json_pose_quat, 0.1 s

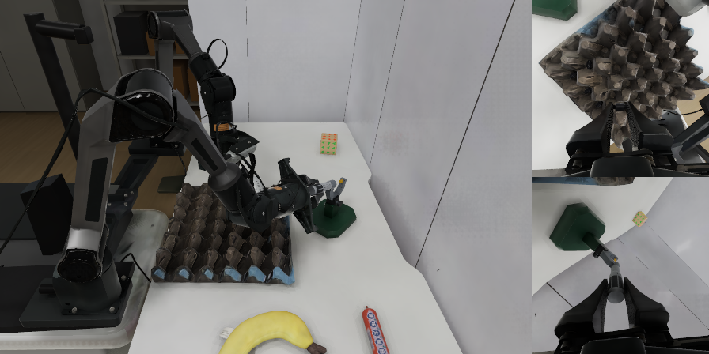R 418 -97 148, 66 69 -31, -34 64 69, 24. L 215 -12 118, 5 -16 -99, -58 -81 11, 21. Camera 285 -711 598, 3 83 -56, 100 -3 0
{"right": {"position": [0.418, -0.097, 0.148], "rotation": [0.407, 0.003, 0.808, 0.426], "gripper": 0.024}, "left": {"position": [0.215, -0.012, 0.118], "rotation": [0.072, 0.950, -0.302, 0.048], "gripper": 0.021}}

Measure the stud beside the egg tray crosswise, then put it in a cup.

{"right": {"rotation": [0.407, 0.004, 0.808, 0.426], "gripper": 0.017}, "left": {"position": [0.174, -0.026, 0.099], "rotation": [0.008, 0.859, -0.512, 0.015], "gripper": 0.010}}
